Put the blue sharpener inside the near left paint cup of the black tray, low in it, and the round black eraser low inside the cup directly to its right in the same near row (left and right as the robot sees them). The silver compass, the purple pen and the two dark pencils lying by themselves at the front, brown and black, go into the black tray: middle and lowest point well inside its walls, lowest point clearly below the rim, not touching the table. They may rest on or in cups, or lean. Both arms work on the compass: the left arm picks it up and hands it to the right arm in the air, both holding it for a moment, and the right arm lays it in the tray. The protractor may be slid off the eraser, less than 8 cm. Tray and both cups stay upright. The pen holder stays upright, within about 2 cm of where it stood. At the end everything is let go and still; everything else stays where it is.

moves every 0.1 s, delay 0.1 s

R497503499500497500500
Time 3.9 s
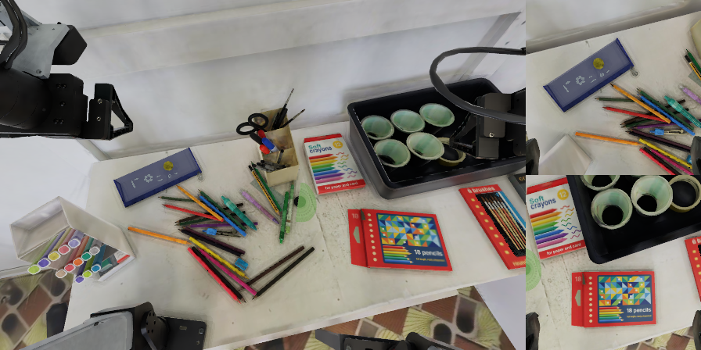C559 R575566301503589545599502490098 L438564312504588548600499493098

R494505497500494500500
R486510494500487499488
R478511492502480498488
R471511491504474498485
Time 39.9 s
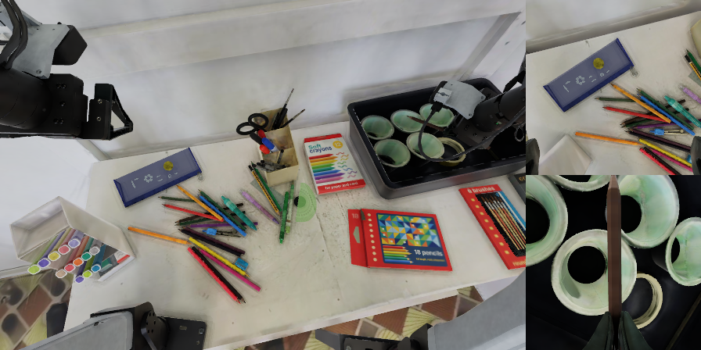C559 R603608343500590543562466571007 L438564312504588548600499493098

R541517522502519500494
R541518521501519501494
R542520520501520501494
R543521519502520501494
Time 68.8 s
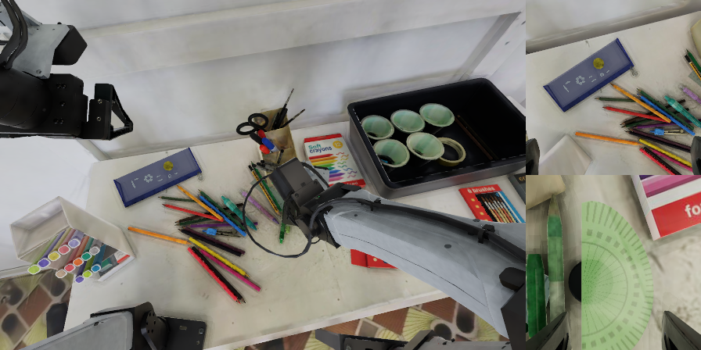C559 R522638308507590543598501482059 L438564312504588548600499493098

R501508498
R501507499
R500508499
R501508498
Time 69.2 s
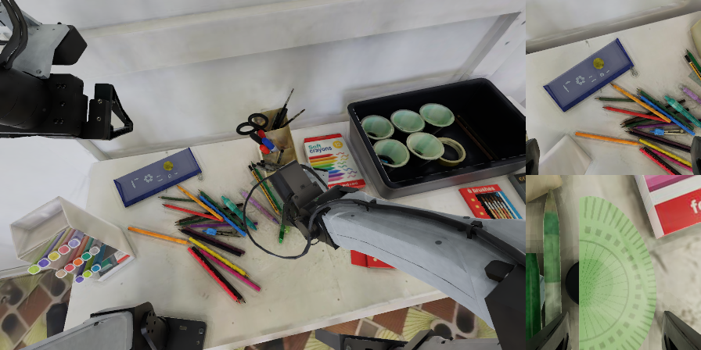C559 R522639308507590543598501482059 L438564312504588548600499493098

R501506499
R501504499
R500504499
R500503499
R500503499
R500503499
R500503499
R500503499
R500503499
R500503499
R500503499
R500503499
R500502499
R500502499499500500495
R500503499499500500495
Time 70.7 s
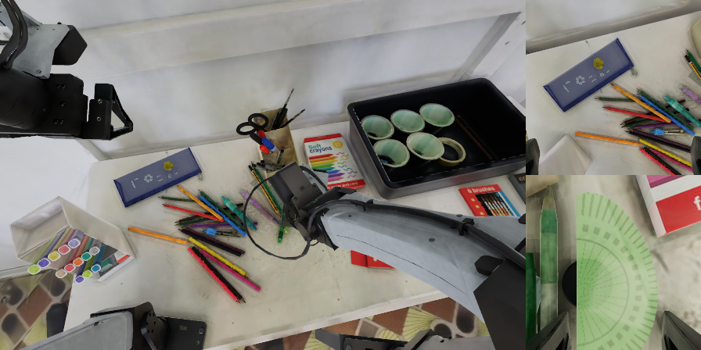C559 R522640308508590543598500482058 L438564312504588548600499493098

R501503499499500500494
R501502498499500500494
R501503498499500500494
R501502498499499500494
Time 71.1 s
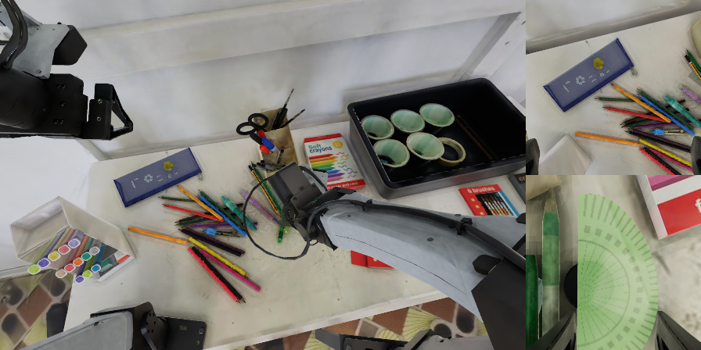C559 R522640308508590544598500482050 L438564312504588548600499493098

R501503497498499500494
R501502497498500500494
R501502497498500500495
R501502498499500500495
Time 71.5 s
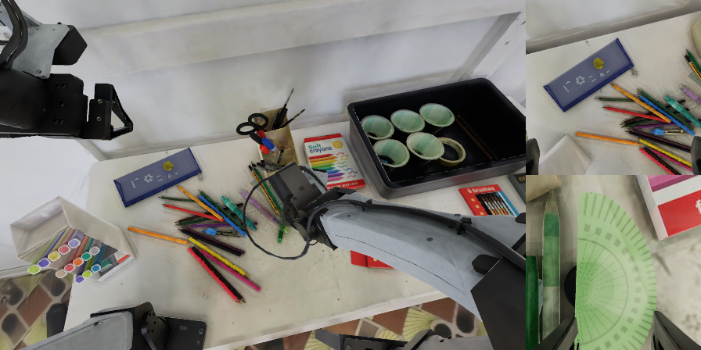C559 R522640308508590544598500482046 L438564312504588548600499493098

R503503494499500500507
R507504488
R511504482
R514505477
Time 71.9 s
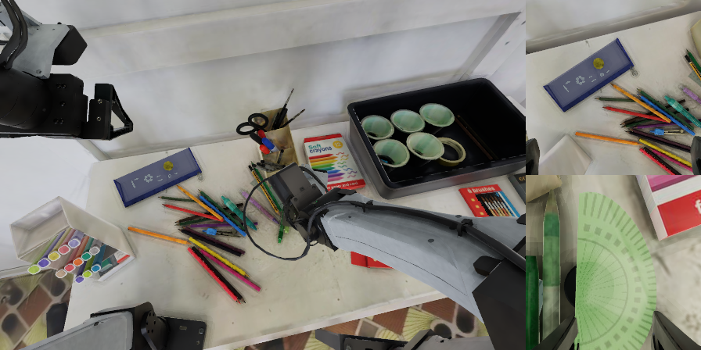C559 R522640308507589545598501482046 L438564312504588548600499493098

R512505480
R512505481497499499500
R511505481497499500500
R512504480497499500500
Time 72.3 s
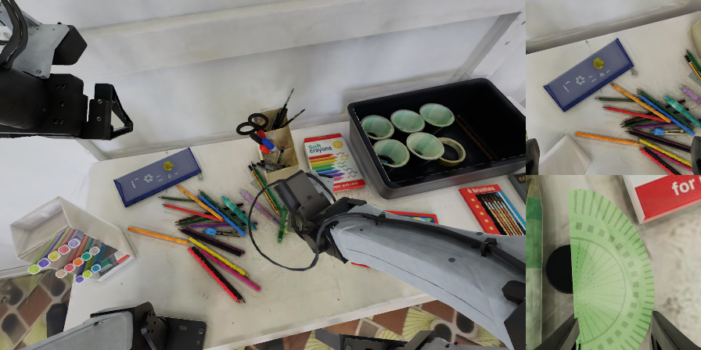C559 R525640305507589545598501482044 L438564312504588548600499493098

R510504482497500500500
R509504484497500499507
R509503484
R510503483
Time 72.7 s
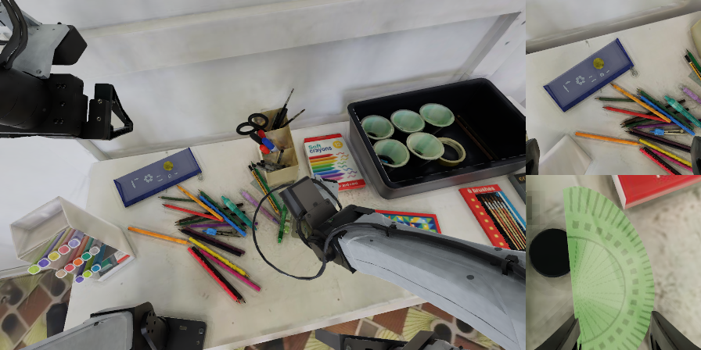C559 R527640302508589546598501482043 L438564312504588548600499493098

R510503483497500500500
R508504485497500500500
R506504487497500500500
R505504489497500500500
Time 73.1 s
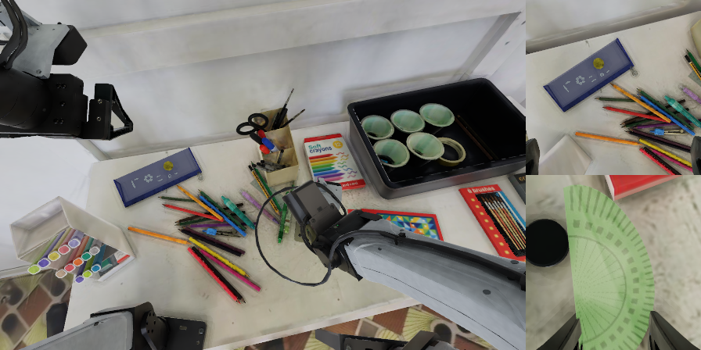C559 R528640300507589546598501482042 L438564312504588548600499493098

R505504490497500500500
R505504490497500500500
R505504490497500499500
R504504491497500499500
R504504492497500499500
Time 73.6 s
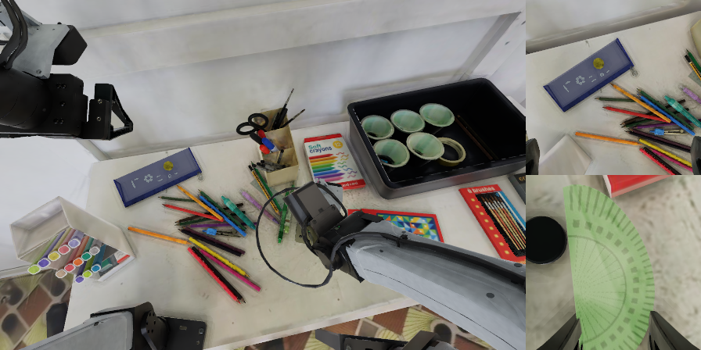C559 R528640300507589546598501482042 L438564312504588548600499493098

R504503493
R503503494
R502503496
R501503497
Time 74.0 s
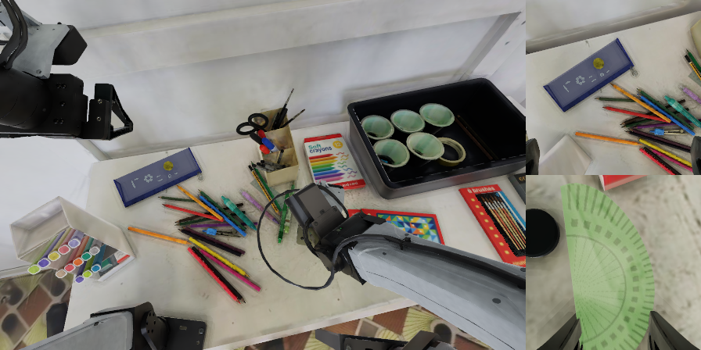C559 R529640299508589545598500482042 L438564312504588548600499493098

R500503497
R500503497
R501503497
R501503497
R501503497
R501503497
R500503498
R501503497
R500502498
R501503497499500500514
R500503498499500500505
R498501500
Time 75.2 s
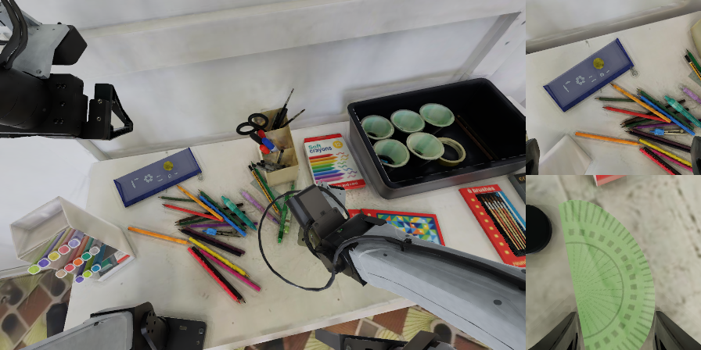C559 R530640298509589544598499481050 L438564312504588548600499493098

R496502500
R498501501
R498501501
R498501501
R497493502
R497485504
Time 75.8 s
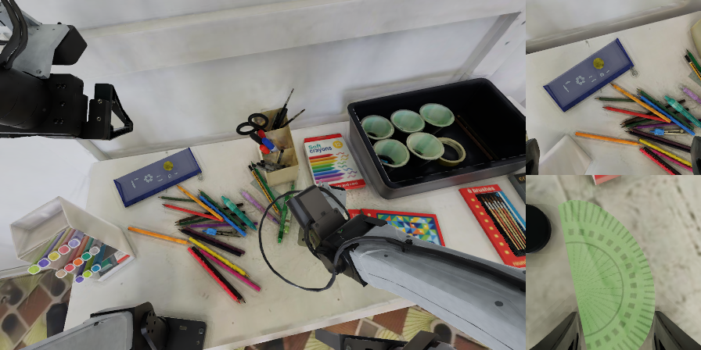C559 R530640298509589544598500480048 L438564312504588548600499493098

R494481509498505503500
R490477516499512506500
R485476525501518509500
R482475532504523511500
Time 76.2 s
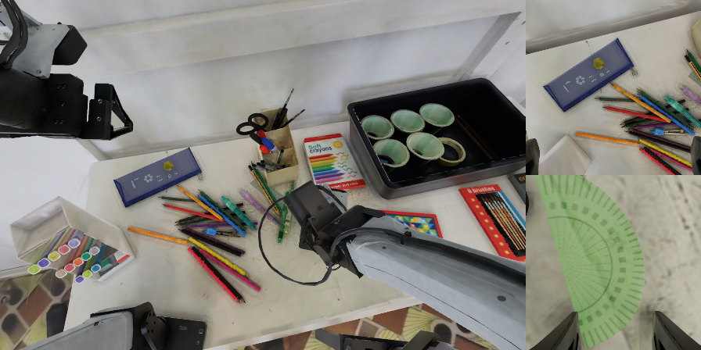C559 R531640293513594532597495477047 L438564312504588548600499493098

R482473537506527512500
R482472540507529512500
R483472540508529512493
R483473539508529512493
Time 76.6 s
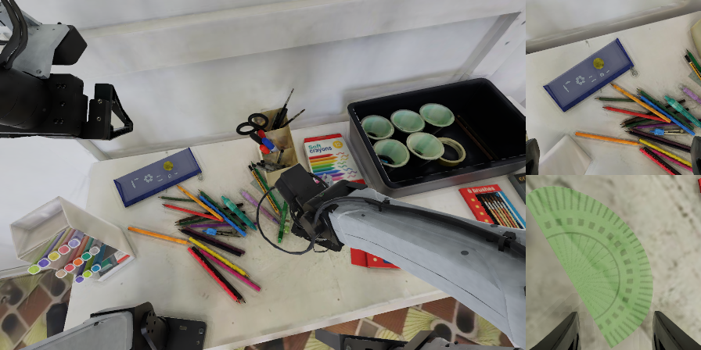C559 R529639296515597521589496455046 L438564312504588548600499493098

R484473538507529511500
R484474539507530511500
R484474539507530511500
R485474539507529511500
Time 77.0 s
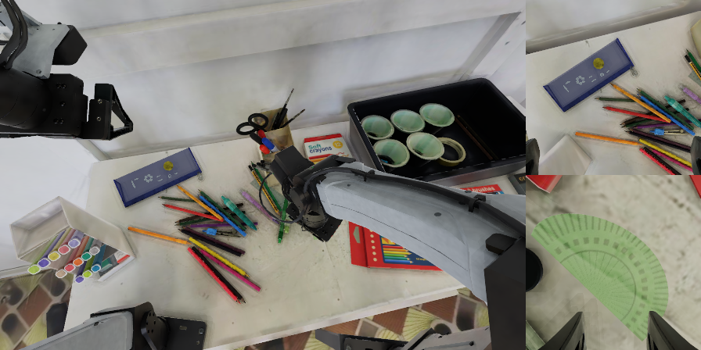C559 R526637299515598512574497433041 L438564312504588548600499493098

R485475539507529510500
R485475538506529510500
R486476537506529510500
R486476538506529510500
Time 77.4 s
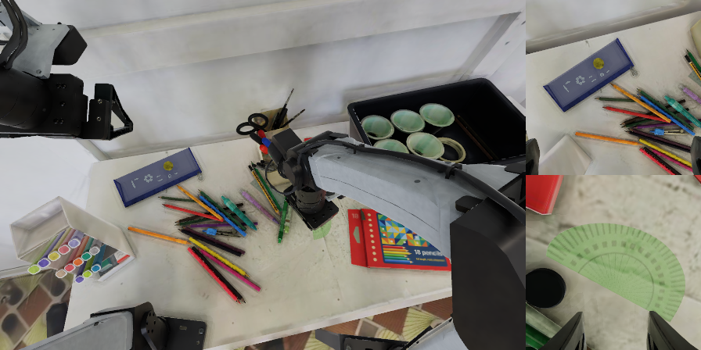C559 R524634303512599503553496416041 L438564312504588548600499493098

R487476537506529510500
R487475536506529509500
R488483534506527509500
R489490533507523508500
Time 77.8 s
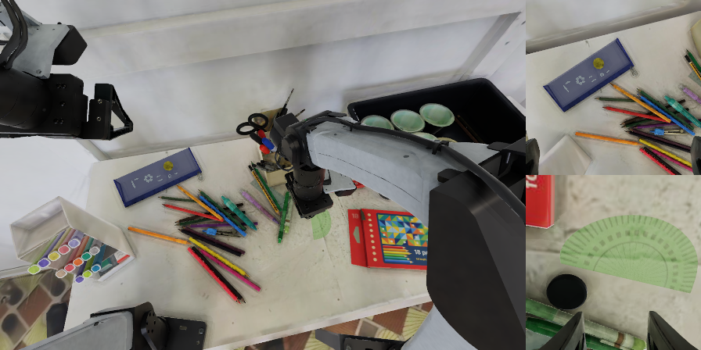C559 R521632306506600495529493404041 L438564312504588548600499493098

R491494530507519506500
R493493529509513505500
R493491530510508504500
R495491529511505503500
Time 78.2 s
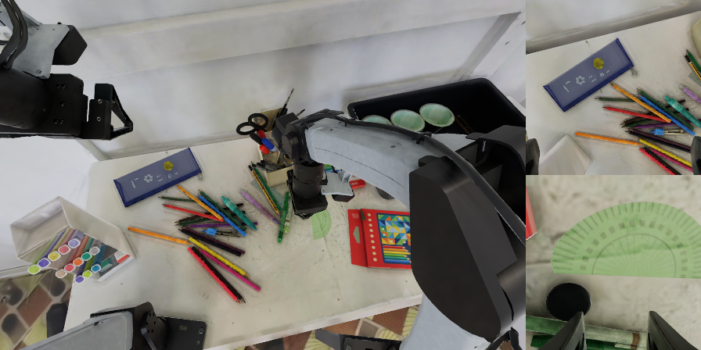C559 R520635307502599490513490401041 L438564312504588548600499493098

R496494528511504502500
R497495527510503502500
R498495523509503501500
R499493522509502501500
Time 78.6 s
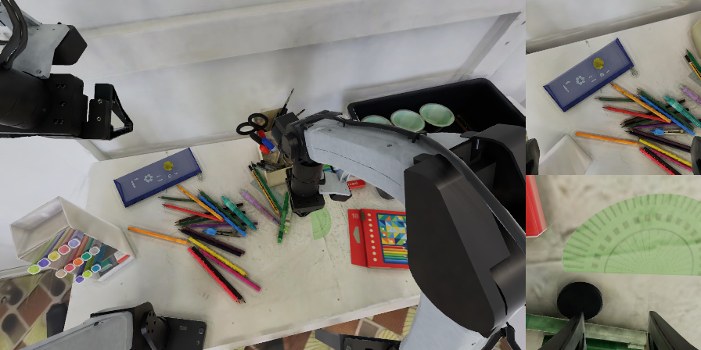C559 R519637309500600492512492401041 L438564312504588548600499493098

R499491521509502501500
R500491520508502501500
R500491520508502501500
R500491520508502501500
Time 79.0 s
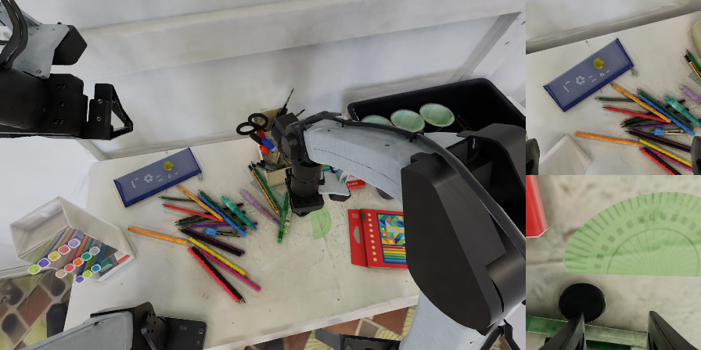C559 R519637309500600493511493401041 L438564312504588548600499493098

R500491517507502500500
R500491514506501500500
R499491513506501500500
R499492510505500500500
